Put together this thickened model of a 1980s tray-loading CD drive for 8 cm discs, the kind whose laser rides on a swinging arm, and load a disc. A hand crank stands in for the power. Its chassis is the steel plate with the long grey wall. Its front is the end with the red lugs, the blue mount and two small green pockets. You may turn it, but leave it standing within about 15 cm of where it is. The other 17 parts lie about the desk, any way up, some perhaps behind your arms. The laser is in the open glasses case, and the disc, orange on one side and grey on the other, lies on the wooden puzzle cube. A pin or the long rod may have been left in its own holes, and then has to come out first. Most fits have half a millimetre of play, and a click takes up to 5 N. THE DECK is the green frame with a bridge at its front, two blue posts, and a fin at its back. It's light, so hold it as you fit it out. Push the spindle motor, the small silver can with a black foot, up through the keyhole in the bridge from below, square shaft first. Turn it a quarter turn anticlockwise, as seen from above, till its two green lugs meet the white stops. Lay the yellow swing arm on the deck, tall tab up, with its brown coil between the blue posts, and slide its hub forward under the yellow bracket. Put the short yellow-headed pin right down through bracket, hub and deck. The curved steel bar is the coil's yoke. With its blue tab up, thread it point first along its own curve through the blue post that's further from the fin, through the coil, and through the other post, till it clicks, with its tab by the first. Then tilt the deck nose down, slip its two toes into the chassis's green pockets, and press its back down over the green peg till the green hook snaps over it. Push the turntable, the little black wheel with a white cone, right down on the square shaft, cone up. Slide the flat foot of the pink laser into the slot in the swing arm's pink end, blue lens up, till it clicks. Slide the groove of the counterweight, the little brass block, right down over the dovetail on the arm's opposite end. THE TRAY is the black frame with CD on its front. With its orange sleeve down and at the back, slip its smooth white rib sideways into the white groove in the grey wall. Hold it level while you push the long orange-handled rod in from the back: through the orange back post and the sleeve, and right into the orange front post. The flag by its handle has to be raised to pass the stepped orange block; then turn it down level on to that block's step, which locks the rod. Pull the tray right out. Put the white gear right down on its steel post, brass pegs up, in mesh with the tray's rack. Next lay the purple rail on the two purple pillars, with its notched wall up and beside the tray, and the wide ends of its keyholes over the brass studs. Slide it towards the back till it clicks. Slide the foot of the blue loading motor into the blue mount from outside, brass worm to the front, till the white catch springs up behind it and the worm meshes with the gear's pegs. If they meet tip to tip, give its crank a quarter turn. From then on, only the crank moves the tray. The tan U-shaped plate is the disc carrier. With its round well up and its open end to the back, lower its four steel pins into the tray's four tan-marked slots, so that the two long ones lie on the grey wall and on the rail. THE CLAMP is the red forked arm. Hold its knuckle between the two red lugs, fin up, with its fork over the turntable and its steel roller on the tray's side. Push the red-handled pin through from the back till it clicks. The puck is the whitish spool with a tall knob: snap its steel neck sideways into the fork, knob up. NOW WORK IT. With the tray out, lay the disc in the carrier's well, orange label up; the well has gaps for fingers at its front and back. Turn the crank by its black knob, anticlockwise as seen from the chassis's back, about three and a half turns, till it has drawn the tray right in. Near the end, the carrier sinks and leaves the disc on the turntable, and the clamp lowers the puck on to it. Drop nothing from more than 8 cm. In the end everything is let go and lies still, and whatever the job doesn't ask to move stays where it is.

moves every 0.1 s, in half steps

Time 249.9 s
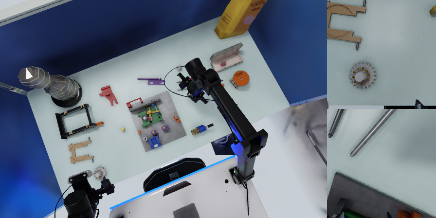C581 R527719304476597502570518431037 L434696212484588544594500535079

R565510538513472484500
R558510533512476485500
R561510537512476485500
R564510540515472484500
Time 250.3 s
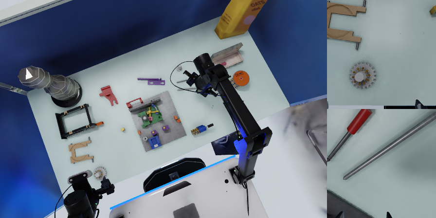C581 R537720310482598506581518444037 L434696212484588544594500535079

R555510536512474485500
R560510538513476484500
R564510540515472484500
R556510537514476486500
